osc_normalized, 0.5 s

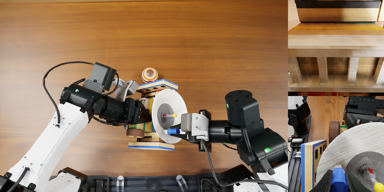R 142 -54 252, 11 88 -47, 99 -9 6, 17. L 194 37 182, -12 -73 -68, -10 -67 74, 63. Camera 33 30 903, 31 0 -95, -2 -100 0

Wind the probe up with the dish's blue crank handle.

[0.092, -0.190, -0.142, -0.021, -0.027, -0.001, 0.95, -0.027, -0.011, 0.002, -0.011, -0.013, -0.039, -0.10]
